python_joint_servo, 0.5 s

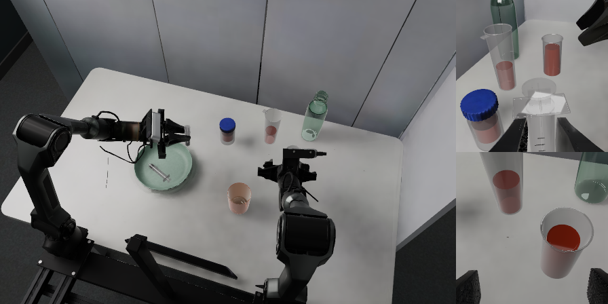R joints 10 92 -31 -5 -19 4, 377 -232 131, 78 17 -61, 20 -98 -1, 71. L joints -7 107 -45 72 -61 -33, 360 73 186, 39 -88 -28, -91 -41 1, 16. Camera -209 -231 1119, 50 15 -85, 29 -96 0
right.servo_j([0.179, 1.613, -0.539, -0.086, -0.335, 0.076])
right.gripper.move(0.071)
left.servo_j([-0.124, 1.864, -0.789, 1.251, -1.067, -0.585])
left.gripper.move(0.016)

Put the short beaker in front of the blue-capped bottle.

right.servo_j([0.132, 1.645, -0.550, -0.003, -0.289, 0.006])
right.gripper.move(0.072)
left.gripper.move(0.000)
